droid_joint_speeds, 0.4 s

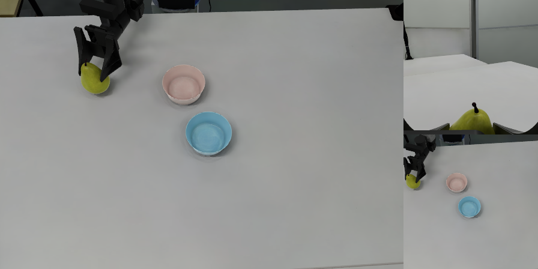R joints -20 134 58 80 -3 2, 535 -189 67, 95 -30 7, -30 -95 -3, 60. Camera 1028 105 755, -43 1 -90, -3 100 2

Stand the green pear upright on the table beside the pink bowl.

[0.00, 0.00, 0.00, -0.01, 0.00, 0.00, 0.73]
